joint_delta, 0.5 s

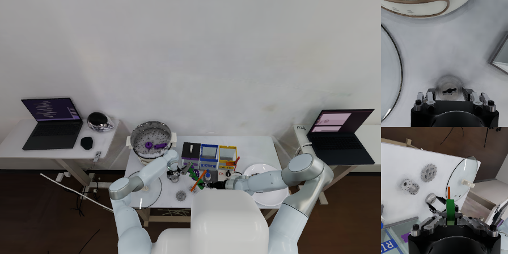R joints 54 56 -131 115 -29 -12 21, 413 -10 212, 29 77 -57, -29 63 72, 14. L joints 0 -60 53 -65 -151 26 -70, 543 169 19, 0 0 -100, 42 -91 0, 54. Camera -68 36 1339, 64 1 -77, 1 -100 -1

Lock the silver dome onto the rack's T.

R500500500500500500500486 L503706413253439505541459
